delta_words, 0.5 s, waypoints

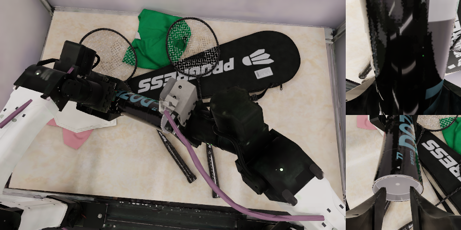R -4 493 117, -76 52 40, 46 0 89, 32. L -153 612 203, 24 95 20, 31 -27 91, 62. Camera 776, -1 97 26, 100 1 0

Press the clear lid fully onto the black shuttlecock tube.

R right 27 up 16 near 12 tipaway 0 close 1 L left 7 down 2 away 4 tipaway 1 ccw 1 tipleft 2 close 41
